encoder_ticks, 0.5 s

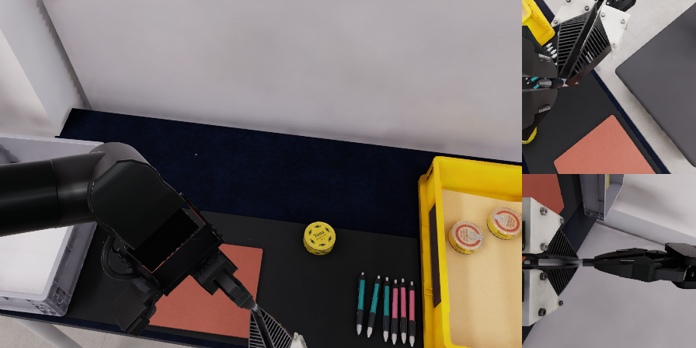R joints 3 -33 61 -88 5 -23 -38, 396 23 217, 86 51 -1, 48 -81 34, 10. L joints -91 35 -107 -93 -58 -54 -15, 407 50 264, -2 -39 -92, 63 71 -32, 12. Camera 167 -16 1001, 54 9 -83, 16 -99 0
2080,1675,2747,1047,2106,1792,1620,10,1008,2452,835,991,1385,1438,1879,12

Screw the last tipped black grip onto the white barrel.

2076,1683,2748,1078,2108,1768,1619,0,1000,2453,830,988,1391,1435,1876,26
